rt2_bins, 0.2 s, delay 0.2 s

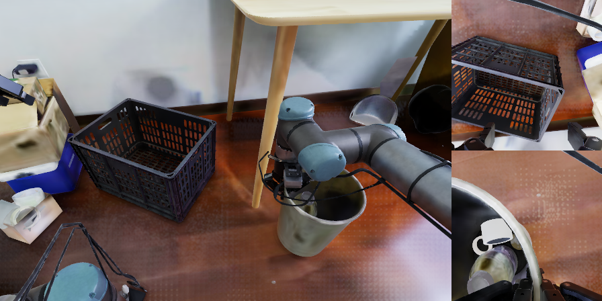R 376 -75 252, 1 -7 -100, -15 99 -7, 5. L 284 636 524, 52 -13 -84, -2 99 -17, 88. Camera -109 -14 850, 72 18 -67, 25 -97 0

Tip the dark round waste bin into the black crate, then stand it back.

0 116 148 166 155 129 111 254 128 128 128 128 128 128 0
